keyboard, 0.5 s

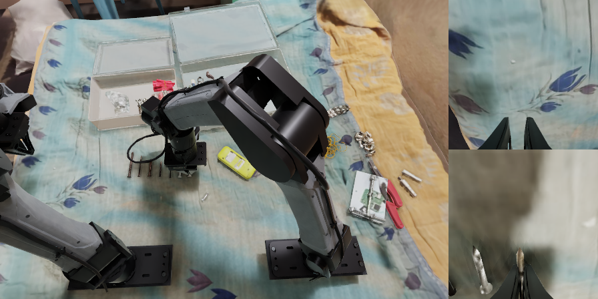R -86 622 275, 0 100 -8, 100 1 5, 5. L -436 485 261, 1 100 -1, 100 -1 4, 13. Camera 629, 2 88 48, 100 -2 0

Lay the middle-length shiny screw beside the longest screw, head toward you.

R> r1 z12
